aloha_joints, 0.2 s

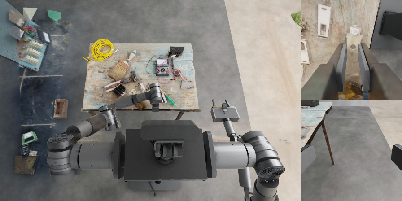R joints 61 -72 -77 -118 28 24 -7, 372 -427 84, 93 -1 -37, 0 -100 3, 80. L joints -120 -106 163 -89 -26 109 2, 365 15 34, 0 -2 -100, -99 -11 0, 11. Camera -43 55 1203, 35 -1 -94, 0 -100 1
[-2.093, -1.842, 2.844, -1.552, -0.452, 1.909, 0.036, 0.14, 1.067, -1.258, -1.336, -2.064, 0.482, 0.415, -0.130, 1.00]

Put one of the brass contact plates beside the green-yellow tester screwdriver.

[-2.034, -1.865, 2.813, -1.524, -0.374, 1.913, 0.091, 0.14, 1.067, -1.258, -1.336, -2.064, 0.482, 0.415, -0.130, 1.00]
